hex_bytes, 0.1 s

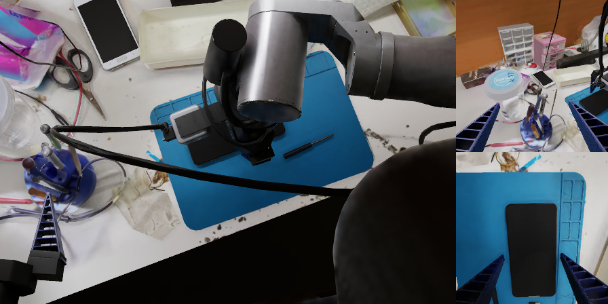R 9 840 194, -20 98 -7, -35 0 94, 85. L -257 642 66, 6 28 96, 100 1 -7, 103. Camera 863, 0 98 18, 100 0 0

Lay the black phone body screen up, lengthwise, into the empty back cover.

82A80A76980080080028B800800800800800800000
